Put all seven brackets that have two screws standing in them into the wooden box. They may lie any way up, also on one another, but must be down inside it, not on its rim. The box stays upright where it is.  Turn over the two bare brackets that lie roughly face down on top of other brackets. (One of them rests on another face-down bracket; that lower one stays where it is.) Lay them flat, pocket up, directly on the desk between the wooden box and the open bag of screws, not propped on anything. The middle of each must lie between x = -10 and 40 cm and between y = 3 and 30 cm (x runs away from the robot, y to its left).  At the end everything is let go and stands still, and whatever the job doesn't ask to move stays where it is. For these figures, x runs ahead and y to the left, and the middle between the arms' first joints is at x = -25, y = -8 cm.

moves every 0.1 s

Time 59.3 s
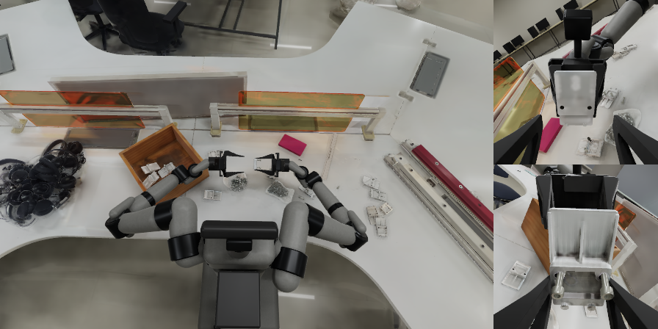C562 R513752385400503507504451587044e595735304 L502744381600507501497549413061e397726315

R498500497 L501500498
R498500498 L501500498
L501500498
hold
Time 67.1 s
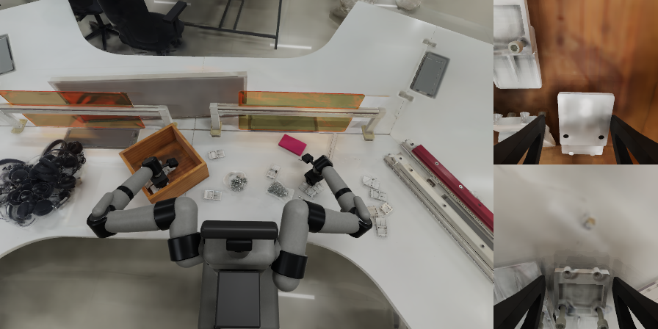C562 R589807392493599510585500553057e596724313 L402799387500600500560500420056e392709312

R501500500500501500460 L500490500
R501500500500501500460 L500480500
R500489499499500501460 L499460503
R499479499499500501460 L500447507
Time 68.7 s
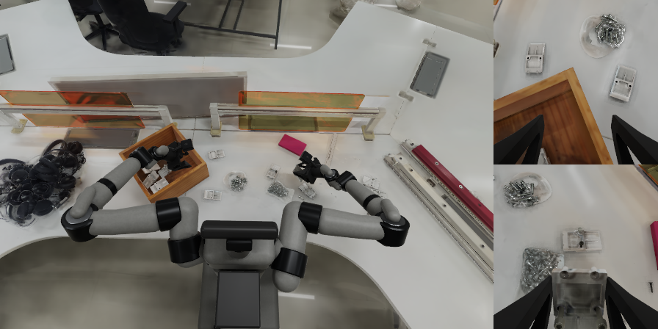C562 R559770389432561541548495588044e603689297 L445755392558579521523509403059e391682303

R452471487518482520490 L559497492514516477500
R453473486518482519490 L560497492514516477500
R451472486518481520490 L562497492514517477500
R451471487519481521490 L562496493514517476500
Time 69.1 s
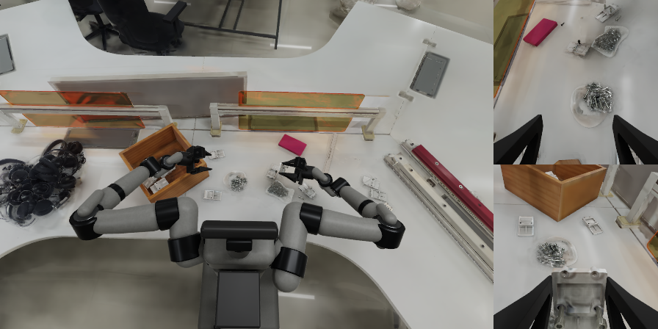C562 R539758384410528532527480594044e604699298 L470752388585551516504524403061e391695307

R452470489520482521490 L561496494513516476500
R451469489520482522490 L561494495514516476500
R455471490518483520490 L558493494513516477500
R457471491517484519490 L554494493511515479500
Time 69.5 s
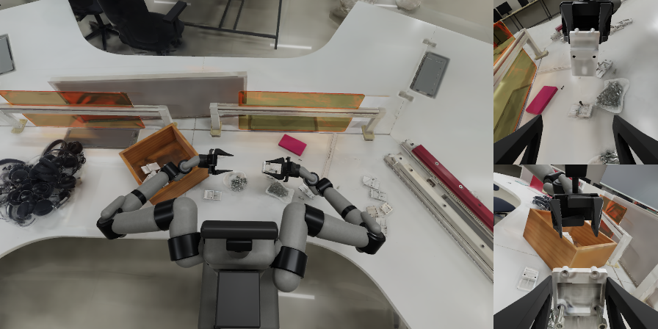C562 R521747379401496511512460591044e601723299 L493751386598520502493542410061e395721314

R469476494513489514490 L539495495508511485500
R479481497510492510490 L527495496506507489500
R491490499506496504490 L512499498503503495500
R495496499 L505499498
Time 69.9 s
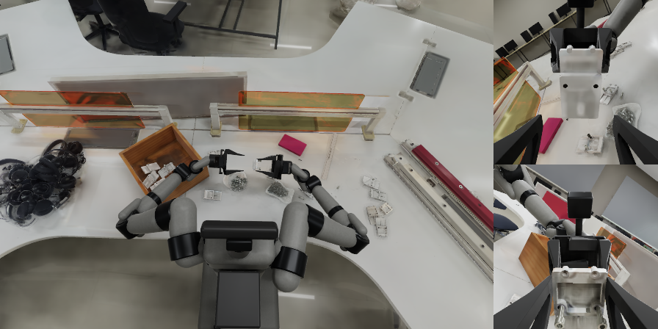C562 R514742379401484501509451587044e595735301 L502749385600507495492550414061e402735317

R498498499 L500501498
R499498499 L500501498
R499498499 L500502498
R499498499 L500501498
L500501498
hold
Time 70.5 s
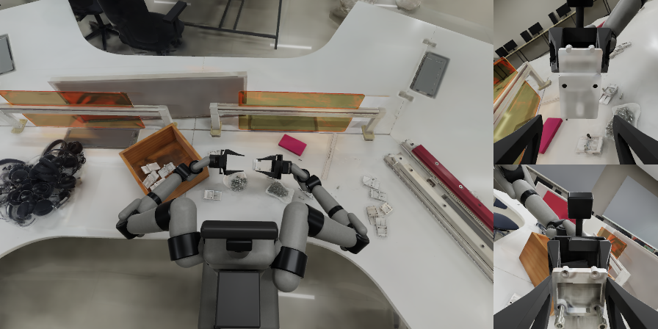C562 R514742379401485501508450586044e595735302 L502749384600507495492549413061e402735317

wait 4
L508502500
L516504500
L526504500
L530502501
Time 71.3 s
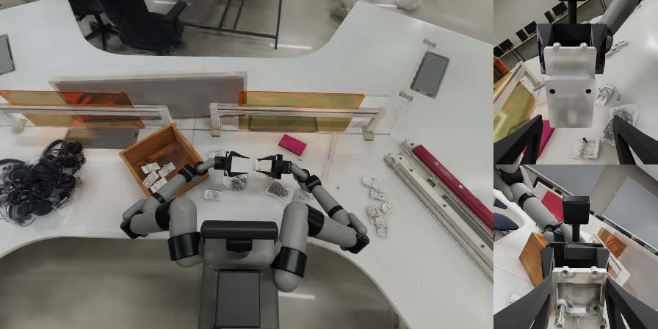C562 R514742379401485501508450586044e595735302 L508752383599508493490549414061e405738318

L526499502
L521498503
L511498504500499499460
L505497503500499499460
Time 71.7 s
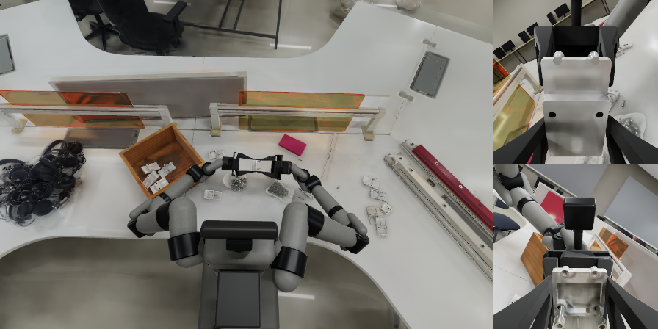C562 R513742378401485500508450586044e595735302 L515752383600507494492549413046e409742319

L502498501500500500460
L502499501500500500460
L501499501500500500460
L502499501500500500460
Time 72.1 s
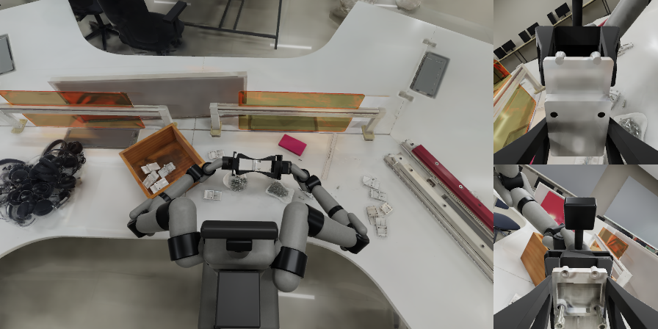C562 R513742378401485500508450586044e595735302 L515751383600507494492549413044e409741320

R500500500500500500519
R500500500500500500519
R500500500500500500517
hold
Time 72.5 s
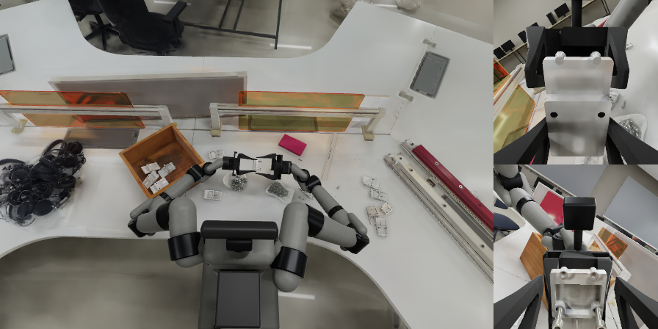C562 R513742378401485500508450586061e595735302 L516752383600507494491549413044e409741320

hold
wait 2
R510502500 L489499500
R519504500 L479499501
R526508501498501498500 L459501505496495507490
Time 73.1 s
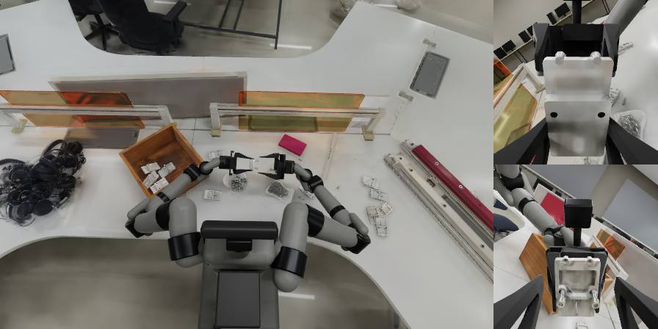C562 R518741379401484500509450586061e597733301 L510751384600508495492549413044e406737318

R526512500496502496500 L447503507491490513490
R526518500492506489500 L437507510487486520490
R527522501488510484500 L433506514486483523490
R530526500484513479500 L431505514485482524490
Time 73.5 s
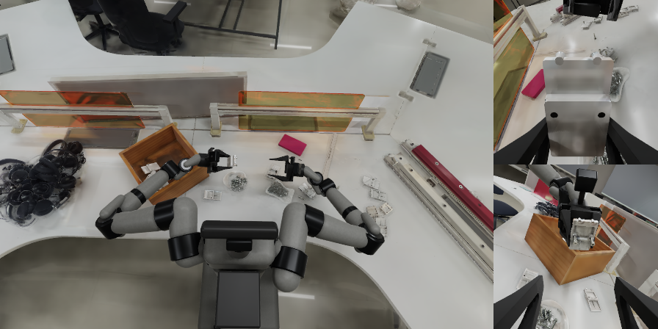C562 R528748379401499512512460591061e602719298 L486754389593536510499530405044e393715313

R533530499483514476500 L431505513485482524490
R535533498482514475500 L432504513485483524490
R534534496482514475500 L433502514486483524490
R534531498482514476500 L433501513486483524490
